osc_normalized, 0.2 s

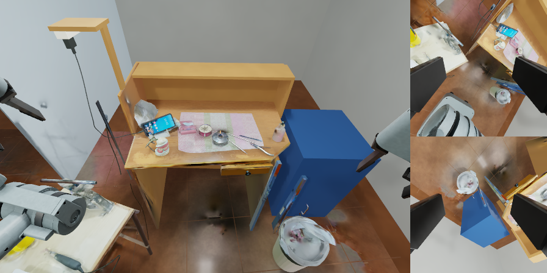R 555 -408 382, 20 0 -98, 63 76 13, 88. L 597 385 492, 51 -2 -86, 58 -74 35, 88. Base. Camera 301 1 757, 72 0 -69, 0 -100 0

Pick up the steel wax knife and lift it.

[0.000, 0.000, 0.000, 0.000, 0.000, 0.000, -0.99, 0.000, 0.000, 0.002, 0.000, 0.000, 0.000, -0.99, 0.064, -0.006, 0.012]
